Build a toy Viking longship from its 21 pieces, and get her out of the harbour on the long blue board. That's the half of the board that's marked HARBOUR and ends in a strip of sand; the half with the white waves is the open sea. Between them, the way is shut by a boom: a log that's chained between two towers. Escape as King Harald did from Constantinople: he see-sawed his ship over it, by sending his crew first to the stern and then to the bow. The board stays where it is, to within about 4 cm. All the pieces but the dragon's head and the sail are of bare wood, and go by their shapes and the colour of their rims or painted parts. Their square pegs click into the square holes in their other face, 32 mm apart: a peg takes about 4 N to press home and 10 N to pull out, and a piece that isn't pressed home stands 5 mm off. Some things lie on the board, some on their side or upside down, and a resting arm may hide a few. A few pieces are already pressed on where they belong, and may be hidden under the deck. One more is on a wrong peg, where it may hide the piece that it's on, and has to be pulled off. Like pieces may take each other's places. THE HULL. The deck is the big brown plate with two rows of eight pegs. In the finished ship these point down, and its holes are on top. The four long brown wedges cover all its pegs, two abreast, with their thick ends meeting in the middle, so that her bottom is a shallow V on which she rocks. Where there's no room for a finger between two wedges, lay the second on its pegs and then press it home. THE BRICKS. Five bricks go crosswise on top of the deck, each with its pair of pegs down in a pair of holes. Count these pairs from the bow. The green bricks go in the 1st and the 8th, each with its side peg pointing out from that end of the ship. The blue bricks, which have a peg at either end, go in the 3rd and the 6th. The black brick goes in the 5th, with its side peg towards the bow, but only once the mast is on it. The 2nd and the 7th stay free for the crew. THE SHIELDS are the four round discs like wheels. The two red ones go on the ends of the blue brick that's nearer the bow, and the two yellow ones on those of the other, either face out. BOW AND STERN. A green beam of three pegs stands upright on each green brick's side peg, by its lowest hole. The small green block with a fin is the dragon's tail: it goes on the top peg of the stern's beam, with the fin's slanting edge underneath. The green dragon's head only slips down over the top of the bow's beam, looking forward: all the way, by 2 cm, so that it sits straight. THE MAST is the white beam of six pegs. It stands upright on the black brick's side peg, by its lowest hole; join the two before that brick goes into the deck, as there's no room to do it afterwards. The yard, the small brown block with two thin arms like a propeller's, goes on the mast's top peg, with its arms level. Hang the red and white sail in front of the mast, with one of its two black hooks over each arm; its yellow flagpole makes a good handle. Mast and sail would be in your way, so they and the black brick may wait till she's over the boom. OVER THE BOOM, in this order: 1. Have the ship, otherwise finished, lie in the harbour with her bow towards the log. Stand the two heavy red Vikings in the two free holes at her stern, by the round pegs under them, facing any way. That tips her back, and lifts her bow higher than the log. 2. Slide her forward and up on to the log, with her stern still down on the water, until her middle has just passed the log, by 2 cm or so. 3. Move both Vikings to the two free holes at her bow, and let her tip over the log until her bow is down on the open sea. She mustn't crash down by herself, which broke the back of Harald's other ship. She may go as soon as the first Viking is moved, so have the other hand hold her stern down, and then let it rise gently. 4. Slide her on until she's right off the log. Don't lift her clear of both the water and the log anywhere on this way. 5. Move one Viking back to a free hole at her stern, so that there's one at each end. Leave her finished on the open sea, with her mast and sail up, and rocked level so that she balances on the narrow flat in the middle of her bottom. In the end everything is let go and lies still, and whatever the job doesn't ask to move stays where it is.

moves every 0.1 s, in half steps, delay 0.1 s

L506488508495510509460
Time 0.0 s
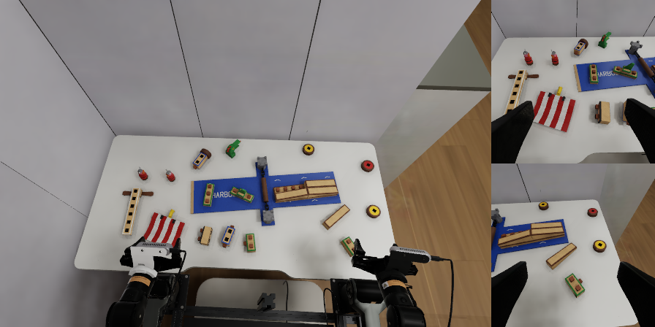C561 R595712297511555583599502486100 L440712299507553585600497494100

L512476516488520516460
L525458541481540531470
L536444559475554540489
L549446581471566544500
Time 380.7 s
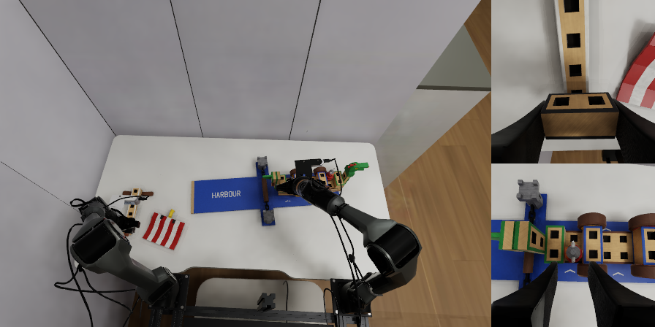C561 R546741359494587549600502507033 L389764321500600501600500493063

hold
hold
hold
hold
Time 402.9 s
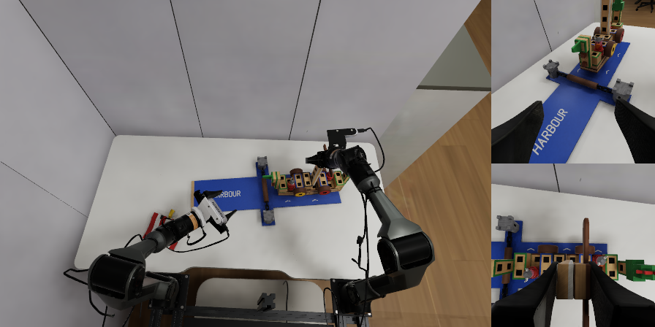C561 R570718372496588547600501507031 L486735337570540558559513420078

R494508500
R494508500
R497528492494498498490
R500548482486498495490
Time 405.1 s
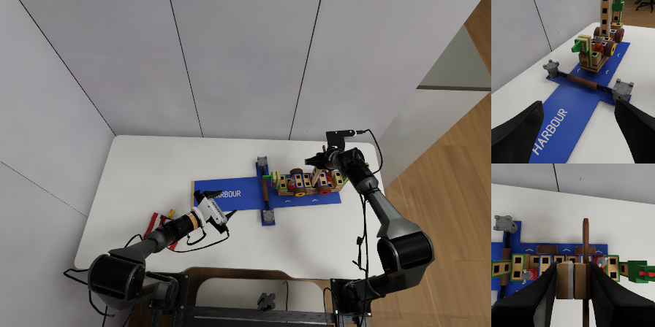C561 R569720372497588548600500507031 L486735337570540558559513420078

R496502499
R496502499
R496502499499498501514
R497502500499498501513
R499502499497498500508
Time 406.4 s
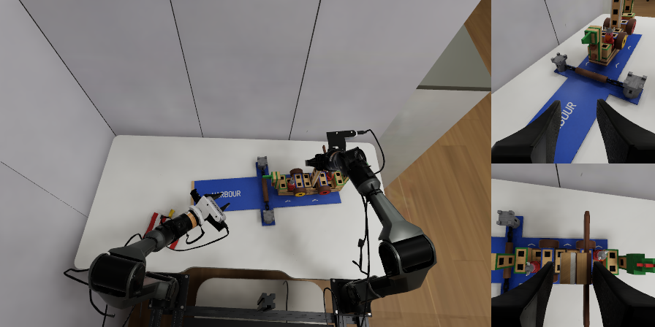C561 R569717368496589546600500507042 L481737341563545564564517425037

R502466489 L356538586487444542500
R501482496 L342544566477442544500
R501486499 L336548546470442543500
R501486499 L335552514455444538500
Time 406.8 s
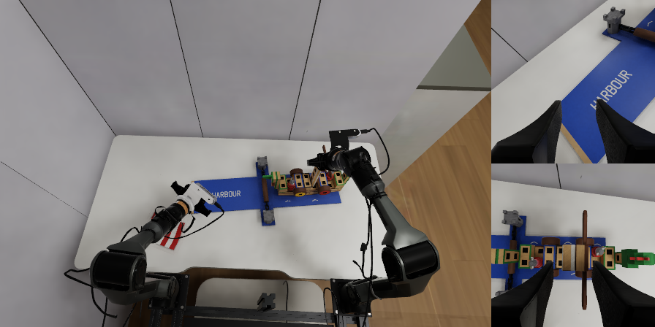C561 R569713366496589546600500507042 L458744354529562573577530444037

R501486499 L339554488447446533500
R500488500 L360550456435450519500
R500490500 L384546432427456510500
R500494500 L433536413423468490500
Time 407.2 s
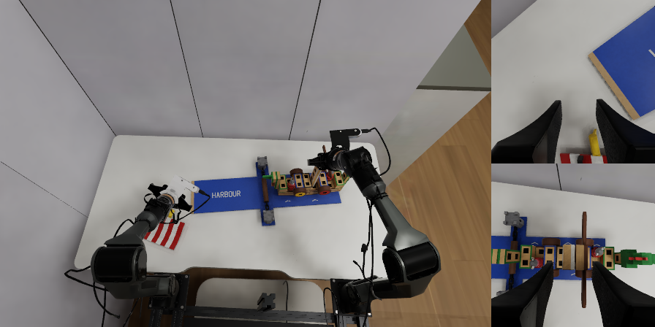C561 R569711366496588547600501507042 L433753352496583555586531459037

L468528404425476476500
L497530425443486474500
L514534448459492474500
L515524474478496483500
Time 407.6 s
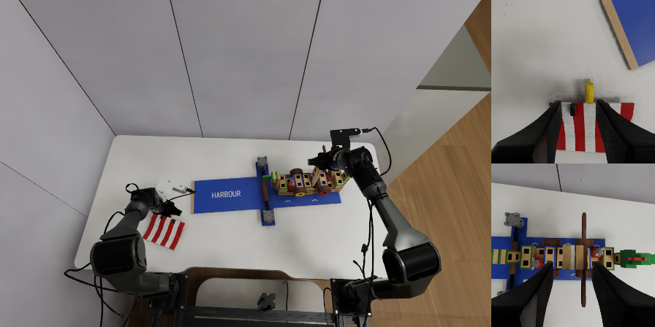C561 R569711366496588547600501507042 L426758339499598520593508464037

L509508490491498492500
L506498500
L503496500
L501496501
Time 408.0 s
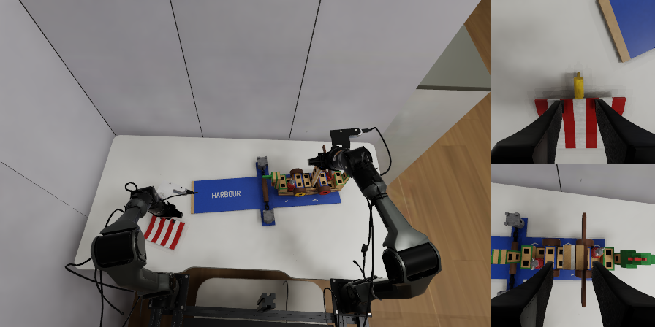C561 R569711366496588547600501507042 L428761336503599514593502464037

L501496501
L501496501
L501496501
hold
hold
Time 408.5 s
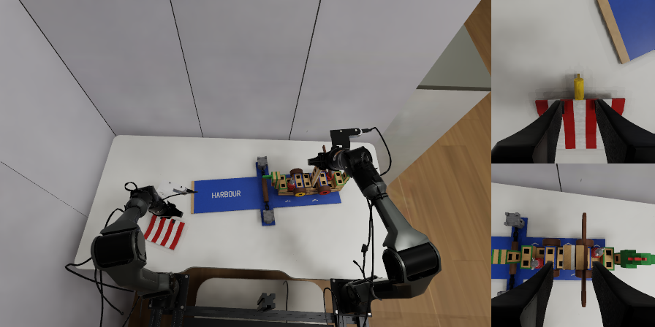C561 R569711366496588547600501507042 L428760337503599514593502464037

hold
hold
L502518504
L503534505
L503548505
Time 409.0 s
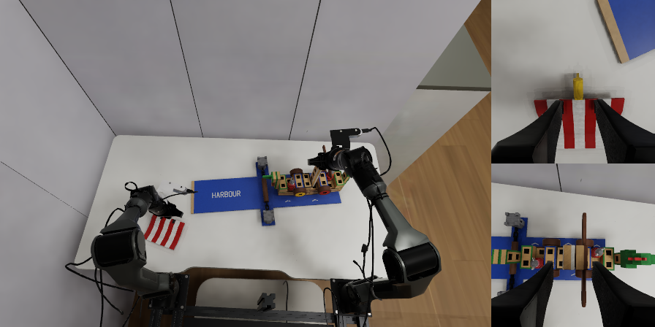C561 R569711366496588547600501507042 L428761337504599513593501464037

L503554505501500499500
L503554503
L503552503
L503536500
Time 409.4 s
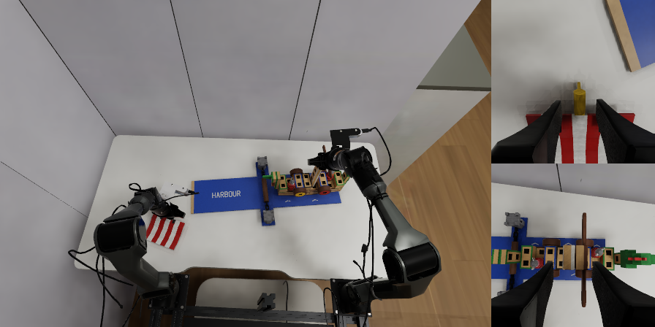C561 R569711366496588547600501507042 L428769339504599513594500466037

L503520497
L501510496499502501463
L501508493499502501463
L501506493499502501479
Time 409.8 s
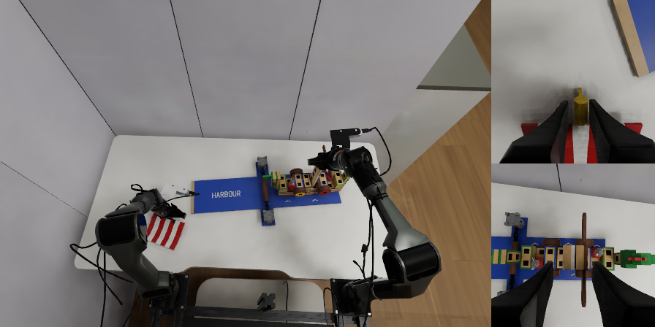C561 R569711366496588547600501507042 L428772339505599513594500466017

L501506493499504501489
L502506494499504501489
L502506494499502501489
R491498498517500499483 L501480496
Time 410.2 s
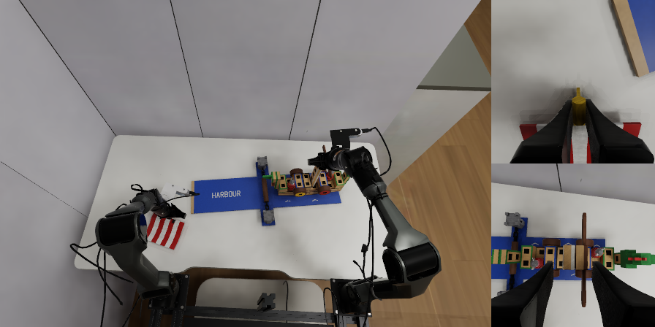C561 R569711366496588547600501507042 L428772339504599513594500466012

R481494494531498498483 L501452496
R444496482551484506492 L517434523516498503490
R412500473566470510500 L533422556534496507490
R375518453559452521500 L566422594561494501490
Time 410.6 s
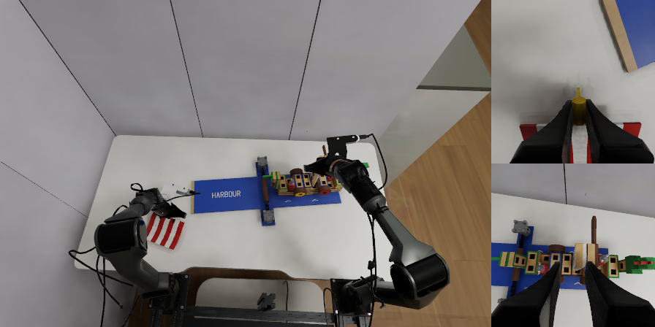C561 R564710363493578562599500512026 L430766339503599516594502466012

R353532439545442527500 L593426612578494494490
R350550422524436527500 L620424599580496480490
R353564409507436528500 L637418584575502467490
R368574393494436524500 L645408557565508457490
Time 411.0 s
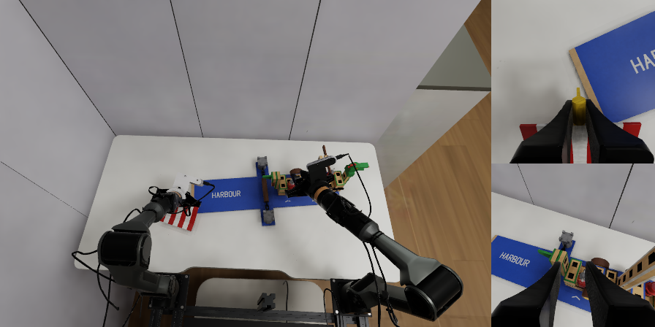C561 R541716353462559572590507542026 L446757354506586551595511470012

R380580382486438522500 L649402537559512448490
R397584390478446515500 L653398508550518440490
R411582402477454511500 L654394490546524439490
R429570445483470507500 L644394470535526437490
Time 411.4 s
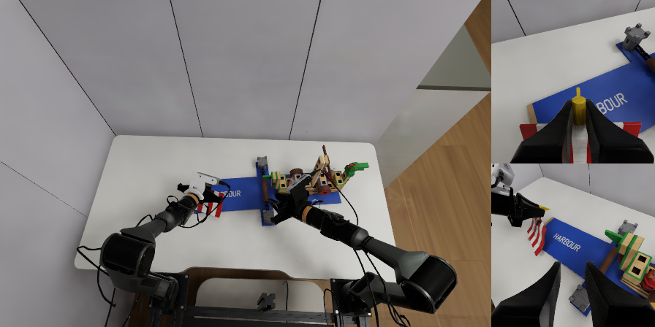C561 R521727336435556551571521567026 L470745359531561573593495465012

R441562482489484503500 L636396455529528437490
R466542499494494500500 L607412456521524446490
R483520504 L580426459516520458490
R492506503 L544448478510512474490
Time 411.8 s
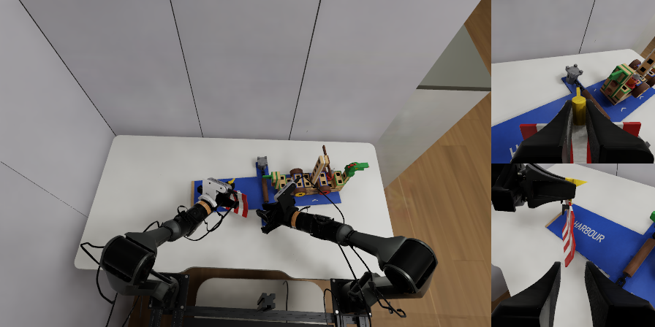C561 R513735332430558541564527572026 L491732352556538573583473450012

R494504500 L522466490506506487490
R496506499 L508476497505502494490
R496506499 L506480500505502497490
R496506499 L503480503505500497490
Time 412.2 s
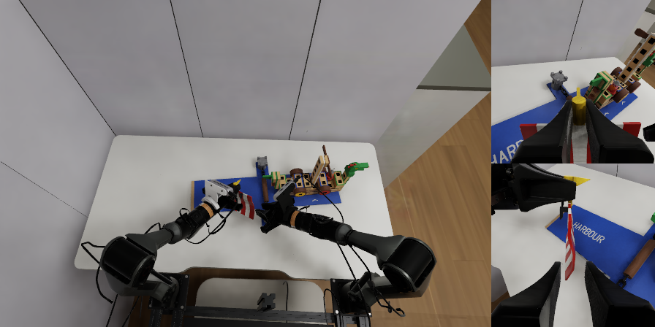C561 R513735332429558541564526572026 L494729350561533572579468447012

R499504499 L501480501505500497490
L503484503505500497490
L503488503
L501492501
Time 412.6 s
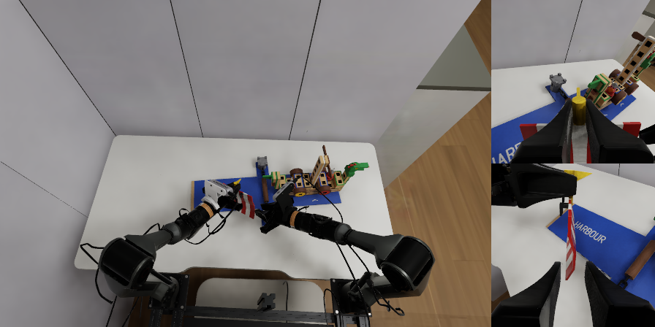C561 R512736332429557541563526573026 L495728350562531572578468446012

L500496503
L497498503
hold
hold
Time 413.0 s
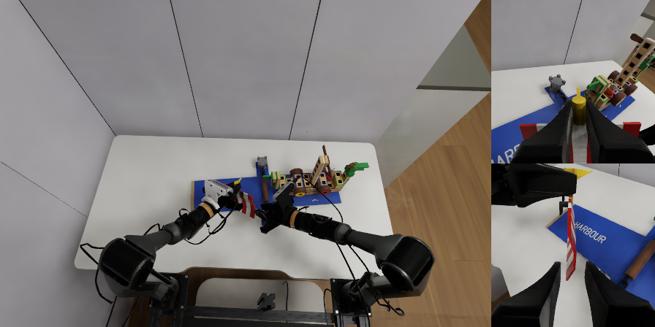C561 R512736332429557541563527573026 L495727350562530572578468446012

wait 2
R488514508501500501500
R475526516500498503500
R464528522
R460522526
R471508520
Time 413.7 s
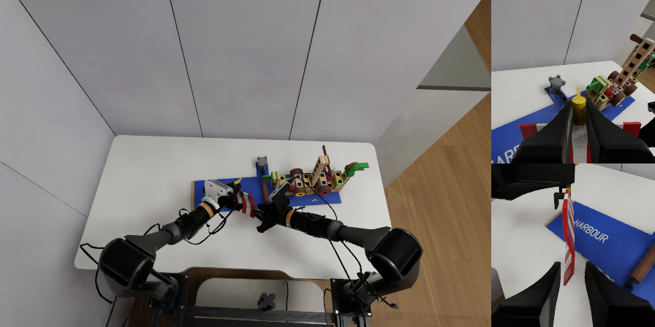C561 R509741334429558540563527573026 L495727350562530572578468446012

R484500509
R493494505503500503474
R495494503503500503474
R496494502501500501489
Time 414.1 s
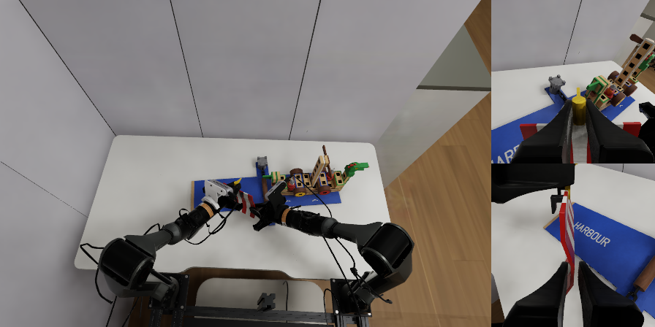C561 R507742336428557540563528573007 L495727350562530572578469446012

R497496500
R497496500
hold
hold
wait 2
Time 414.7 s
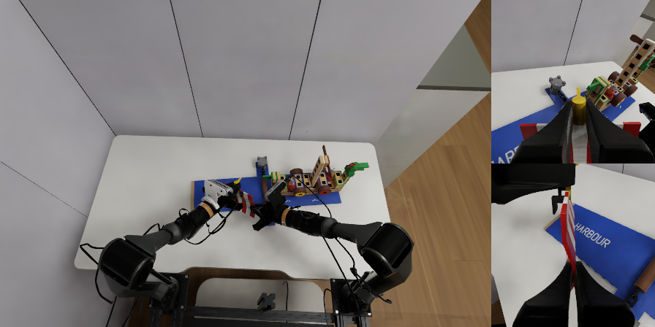C561 R506742336428557540563527573003 L495727350562530573578469446012

hold
hold
L500500500500500500516
L501500499500500500516
L501502499500500500511
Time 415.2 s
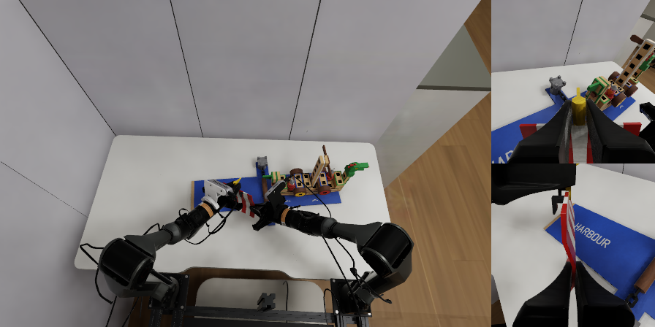C561 R506742336428557540563527573003 L495727350562529573578469446020

R503500503
R504502504
R504502504
R503500503 L488494484
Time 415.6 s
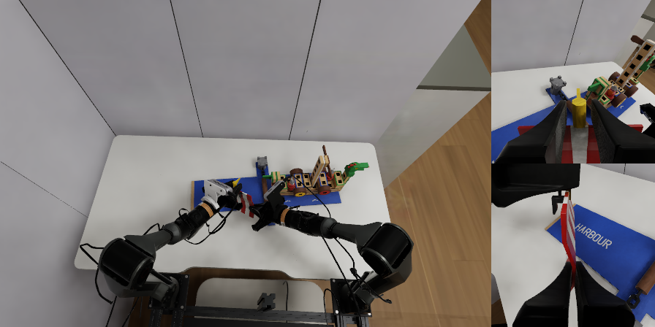C561 R506742336428557540562527573003 L495727350562529573578468446026

L474488466
L461482454
L456484450
R511474512507504507498 L470494465
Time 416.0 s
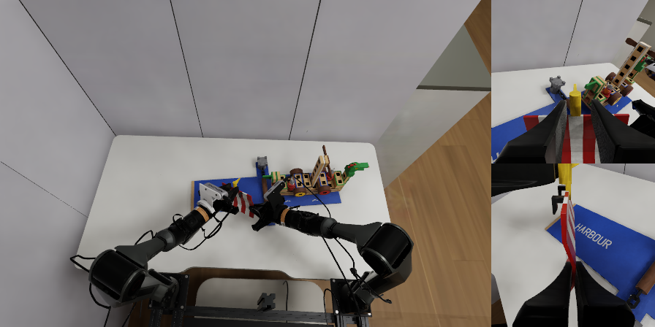C561 R506742336428557540562527573003 L491724345562528573578468446026

R520448523513508512498 L485502481
R542406537525516520498 L493504493
R558376543534522525498 L494504498
R575360542540526527498 L494504498
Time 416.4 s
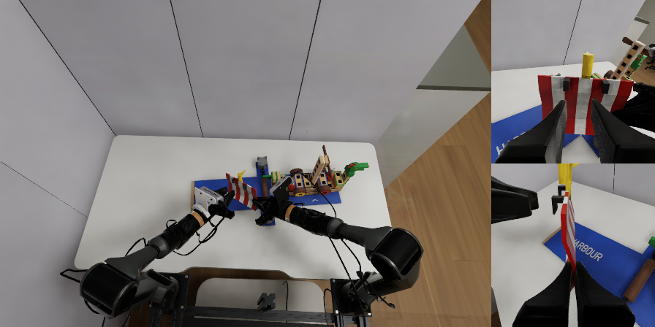C561 R510731341427547549565525572003 L489723342563528573578468445026

R584356540543528527498 L496504499
R597360530542532524498 L497504497
R603364522544534523498
R618376514544538520498
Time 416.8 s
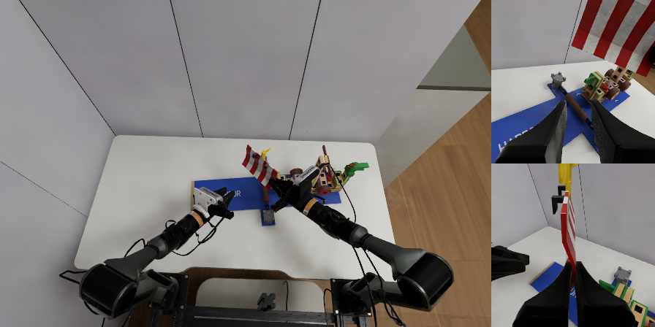C561 R524706348432521570573520566003 L488723342562529572578468446026

R629386508543542517498
R647414503536548511498
R661440499532554507498
R670486496520560499498
